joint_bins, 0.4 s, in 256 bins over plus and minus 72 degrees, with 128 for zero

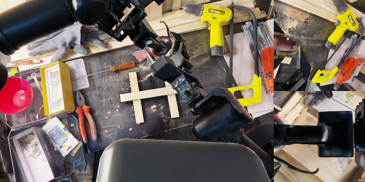R joints -1 -28 43 -133 11 51 -2, 431 -22 184, 83 42 -36, 55 -66 50, 87. L joints -71 32 -77 -93 87 63 -8, 429 -18 187, -3 -61 -79, -83 -42 36, 33. Camera 151 36 836, 19 1 -98, 5 -100 0

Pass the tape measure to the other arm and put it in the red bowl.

133 124 127 120 128 130 127 209 128 128 128 128 128 128 128 0
